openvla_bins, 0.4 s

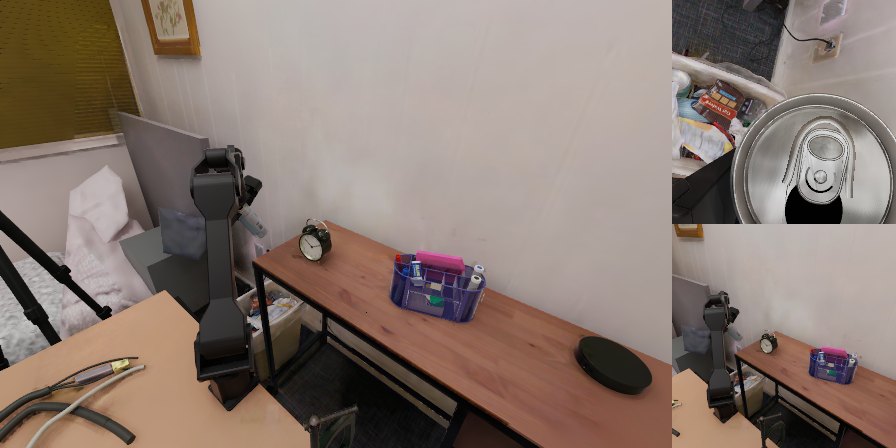R -317 -40 953, -14 50 86, 40 -76 51, 53. Camera 549, 3 -87 -49

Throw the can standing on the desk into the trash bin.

125 199 171 128 118 111 144
